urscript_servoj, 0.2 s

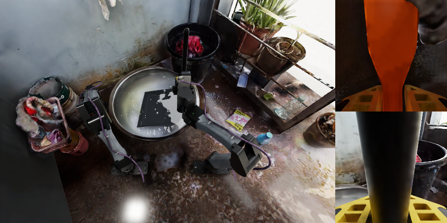R joints 40 73 53 19 42 -1, 372 -68 350, 100 -5 -1, -5 -100 3, 22. L joints 29 120 86 -52 -7 -65, 341 445 30, -1 14 -99, 100 8 0, 18. Camera -171 1 958, 50 1 -87, 0 -100 -2
servoj([0.6902, 1.2741, 0.9273, 0.3327, 0.7348, -0.0214]) # right
rq_move(193) # right
servoj([0.5110, 2.0963, 1.4957, -0.9134, -0.1207, -1.1317]) # left
rq_move(204) # left

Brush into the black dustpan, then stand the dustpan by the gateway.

rq_move(255) # right
servoj([0.5284, 2.0096, 1.4955, -1.0233, -0.0873, -1.0406]) # left
rq_move(255) # left
